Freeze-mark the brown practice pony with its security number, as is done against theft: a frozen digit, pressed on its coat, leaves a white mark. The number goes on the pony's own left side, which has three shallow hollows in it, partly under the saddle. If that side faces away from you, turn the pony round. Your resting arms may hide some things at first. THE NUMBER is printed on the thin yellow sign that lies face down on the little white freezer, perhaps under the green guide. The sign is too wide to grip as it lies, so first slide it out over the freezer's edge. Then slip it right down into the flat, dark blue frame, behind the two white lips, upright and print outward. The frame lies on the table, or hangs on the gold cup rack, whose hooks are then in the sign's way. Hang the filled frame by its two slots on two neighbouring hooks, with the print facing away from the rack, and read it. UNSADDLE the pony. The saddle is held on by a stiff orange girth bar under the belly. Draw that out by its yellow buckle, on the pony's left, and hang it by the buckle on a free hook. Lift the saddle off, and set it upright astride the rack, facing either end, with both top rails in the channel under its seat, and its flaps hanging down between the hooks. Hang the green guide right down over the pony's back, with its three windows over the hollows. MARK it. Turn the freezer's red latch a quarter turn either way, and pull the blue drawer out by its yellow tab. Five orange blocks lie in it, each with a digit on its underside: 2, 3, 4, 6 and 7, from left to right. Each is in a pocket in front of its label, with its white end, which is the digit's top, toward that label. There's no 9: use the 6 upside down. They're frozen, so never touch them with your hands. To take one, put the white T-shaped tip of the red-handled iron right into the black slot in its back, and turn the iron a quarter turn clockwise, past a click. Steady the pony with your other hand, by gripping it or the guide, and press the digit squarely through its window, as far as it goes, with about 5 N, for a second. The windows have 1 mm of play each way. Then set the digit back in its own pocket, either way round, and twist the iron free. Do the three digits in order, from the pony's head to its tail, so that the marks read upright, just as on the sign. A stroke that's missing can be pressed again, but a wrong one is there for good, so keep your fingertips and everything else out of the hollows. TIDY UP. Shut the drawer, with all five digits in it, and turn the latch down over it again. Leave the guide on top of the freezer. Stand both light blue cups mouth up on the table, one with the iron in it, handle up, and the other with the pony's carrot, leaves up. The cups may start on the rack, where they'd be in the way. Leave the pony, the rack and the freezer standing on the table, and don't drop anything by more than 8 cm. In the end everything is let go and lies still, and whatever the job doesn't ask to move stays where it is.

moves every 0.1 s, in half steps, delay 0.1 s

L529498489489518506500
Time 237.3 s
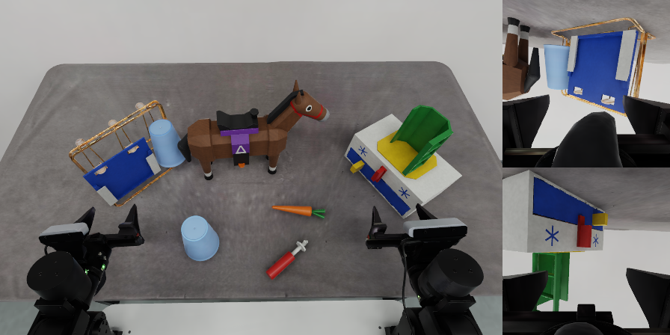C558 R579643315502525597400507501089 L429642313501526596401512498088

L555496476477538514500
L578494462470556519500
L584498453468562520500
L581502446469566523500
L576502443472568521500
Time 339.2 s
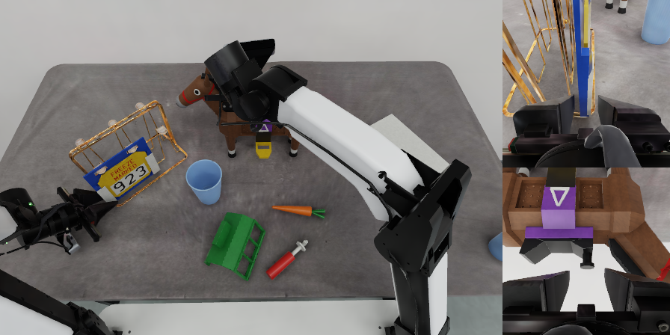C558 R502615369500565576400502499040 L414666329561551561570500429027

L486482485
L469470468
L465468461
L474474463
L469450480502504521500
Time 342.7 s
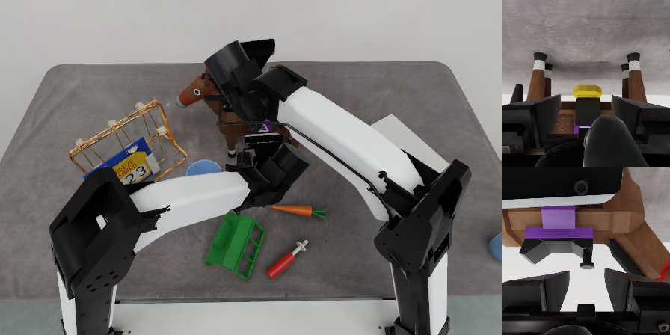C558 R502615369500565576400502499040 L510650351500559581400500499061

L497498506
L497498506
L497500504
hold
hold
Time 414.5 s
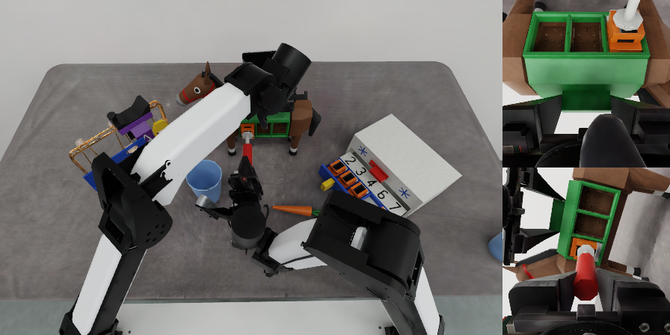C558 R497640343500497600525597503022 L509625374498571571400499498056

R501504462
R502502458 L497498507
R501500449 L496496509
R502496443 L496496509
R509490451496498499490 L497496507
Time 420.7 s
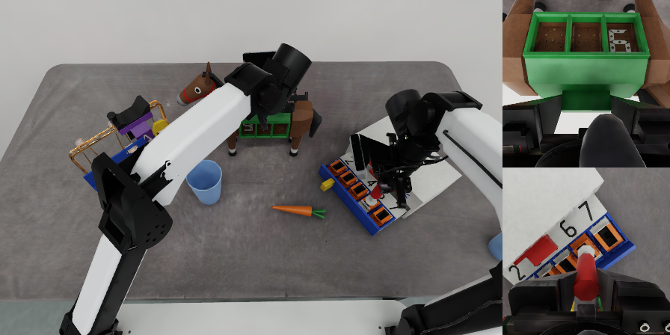C558 R572647326500600501503501400022 L509625374499571570400499499056

R504508499498400498490
R502508498498400498490
R502508498498436498490
R504508499498470498490
R504508499498492498490
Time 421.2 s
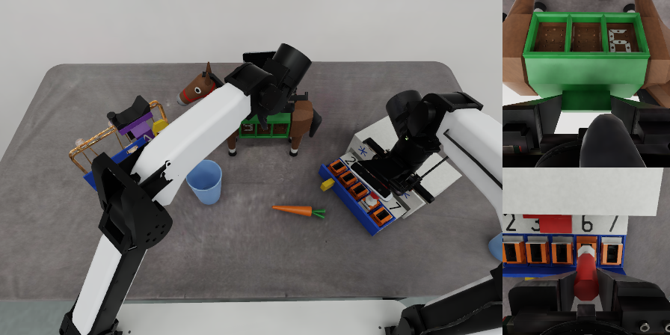C558 R571647325500600501557501418022 L509625374499571570400499499056

R502508500
R502508500
R504508499
R504506501
R502506500
R504506501
R502490500498502500490
R502474500498504500490
R502458500500506500490
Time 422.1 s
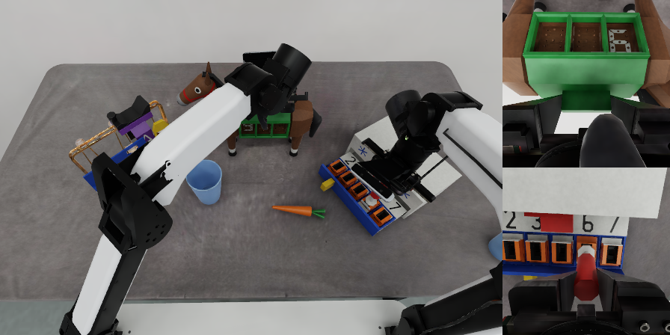C558 R571647325500600500558500418022 L509625374499571570400499499056

R502444500502506498490
R488456522
R475472544496504499490
R467484555496506501490
R466490553496506501490
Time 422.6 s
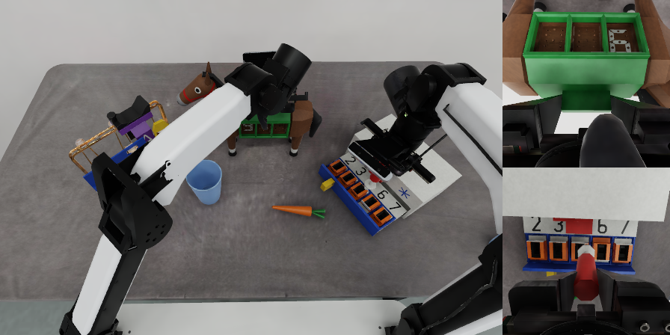C558 R569639333501600502556502417022 L509625374499571570400499499056

R463496548496506501490
R466500540496504501490
R472500531498504502490
R480498521
R483500515496504501490
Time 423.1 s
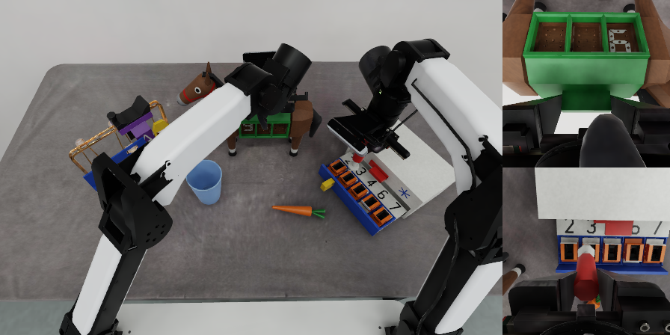C558 R561639345500600503555502417022 L509625374499571570400499499056

R484500511496504501490
R484502507496504501490
R487500506
R489500506
R489500504
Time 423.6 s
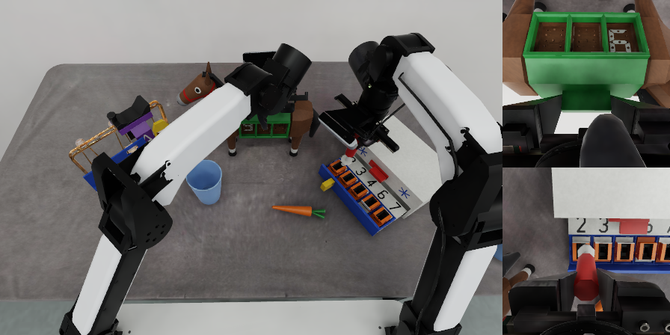C558 R558640350500600502554502416022 L509625374499571570400499499056

R487500504
R489500502
R494500499
R497498495
R499498494
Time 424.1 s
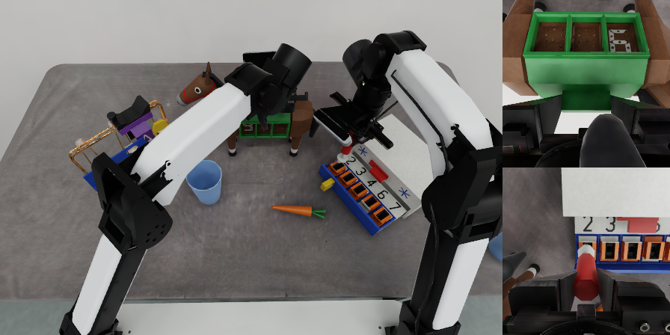C558 R556640352500600502554502416022 L509625374499571570400499499056

R499498494
R497498493
R499498494
R499498496
R499500496
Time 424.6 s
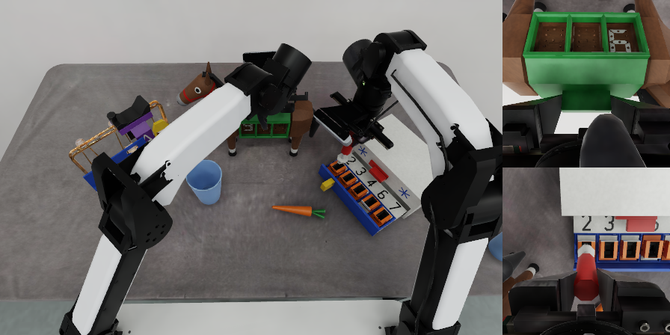C558 R556640351500600501554501416022 L509625374499571570400499499056

hold
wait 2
R500506500
R500512500502500502490
R500512502
R499510506
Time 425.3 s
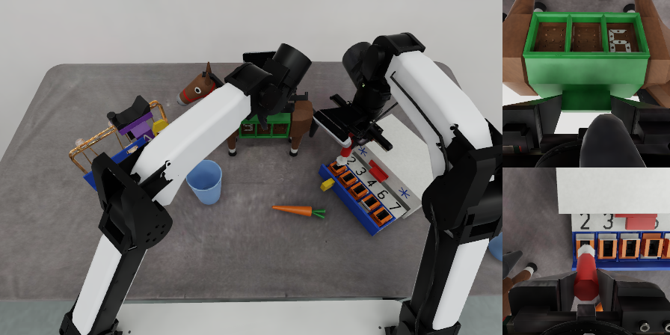C558 R556642350499600501553501415022 L509625374499571570400499499056

R499512506
R500510502
R500512502
R500512502
R500510502
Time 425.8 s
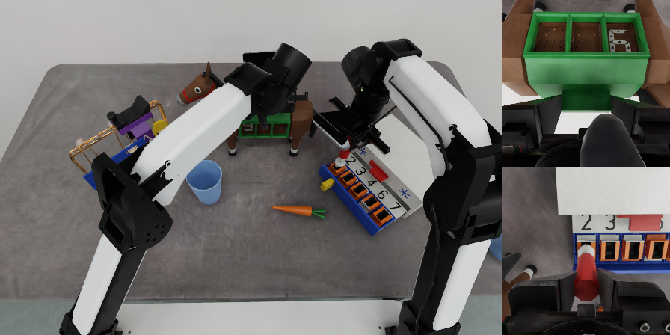C558 R556644351499600501553501415022 L509625374499571570400499499056

R501510504
R501512504
R500512502
R500512502
R500512502
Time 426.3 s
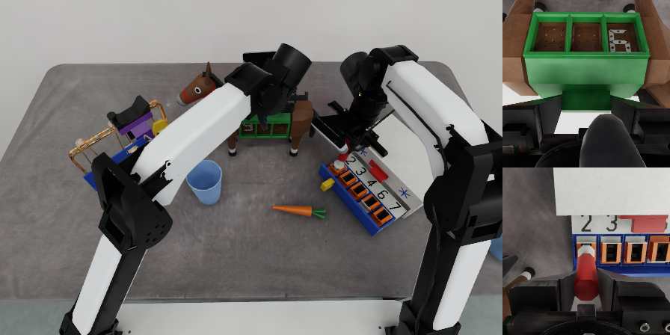C558 R556647351499600501553501415022 L509625374499571570400499499056

R500510502
R500506502
R499506504
R499506504500528500490
R499506504500556500490
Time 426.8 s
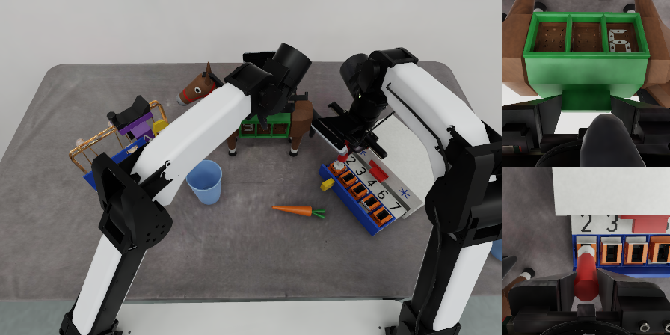C558 R556647351499600501551502414022 L509625374499571570400499499056

R499506504500586500490
R501506506500602500490
R501506504500612500490
R501506504500614500490
R501506504500614500490
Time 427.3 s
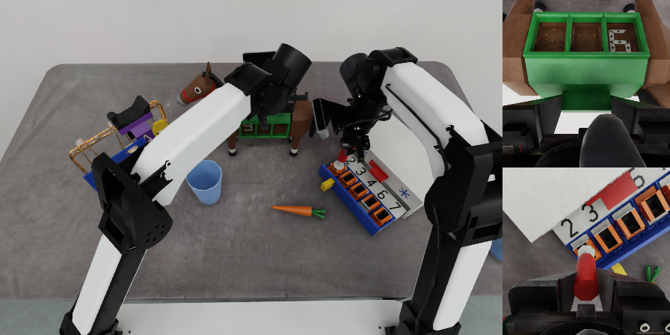C558 R557647352500600502477502403022 L509625374499571570400499499056

R501506506500614500490
R501506506500614500490
R501506506500614500490
R501506506500574498490
R501506506500534498490
